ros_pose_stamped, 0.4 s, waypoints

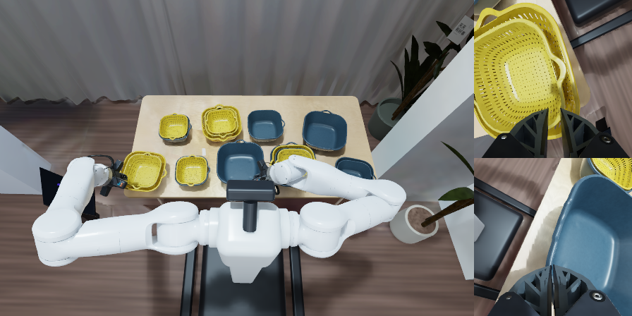R 283 -48 117, 18 44 -88, 87 34 35, 1. L 276 521 121, 28 -14 -95, -86 40 -31, 12. Camera -193 31 1240, 46 0 -89, 1 -100 0
right_pose: {position: {x: 0.2833, y: -0.0483, z: 0.1174}, orientation: {x: -0.518, y: -0.819, z: -0.244, w: 0.043}}
right_gripper: {position: 0.0013}
left_pose: {position: {x: 0.2758, y: 0.5210, z: 0.1211}, orientation: {x: -0.530, y: 0.833, z: -0.135, w: 0.081}}
left_gripper: {position: 0.0119}

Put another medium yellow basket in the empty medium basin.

right_pose: {position: {x: 0.2822, y: -0.0471, z: 0.1093}, orientation: {x: -0.518, y: -0.819, z: -0.243, w: 0.044}}
right_gripper: {position: 0.0000}
left_pose: {position: {x: 0.2682, y: 0.5267, z: 0.1203}, orientation: {x: -0.526, y: 0.836, z: -0.133, w: 0.080}}
left_gripper: {position: 0.0114}
